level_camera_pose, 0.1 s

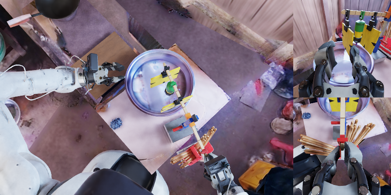R 224 900 -19, -34 58 74, 91 0 41, 9. L -99 914 318, 99 -9 10, 10 0 -100, 29. Camera 1176, 0 97 23, 100 0 0
R556725245466558574591500541009 L475729330599491510510500400029

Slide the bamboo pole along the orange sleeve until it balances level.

R556724245466558574591500542000 L475728330599491510510500400030
